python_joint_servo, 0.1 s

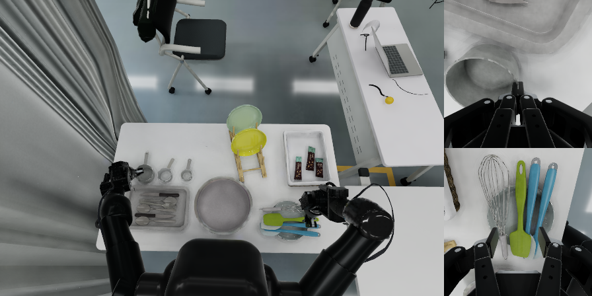R joints 107 -39 -67 94 -126 4 27, 289 -341 158, 0 0 -100, -100 -4 0, 60. L joints -64 23 54 -18 21 -40 -14, 465 442 54, 26 4 -96, -34 94 -5, 3. Camera 75 -9 1268, 41 2 -91, 4 -100 -1
right.servo_j([1.876, -0.675, -1.166, 1.634, -2.199, 0.077, 0.472])
right.gripper.move(0.060)
left.servo_j([-1.122, 0.400, 0.938, -0.306, 0.370, -0.701, -0.251])
left.gripper.move(0.003)

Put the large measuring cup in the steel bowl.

left.servo_j([-1.174, 0.434, 0.940, -0.394, 0.372, -0.678, -0.230])
left.gripper.move(0.000)
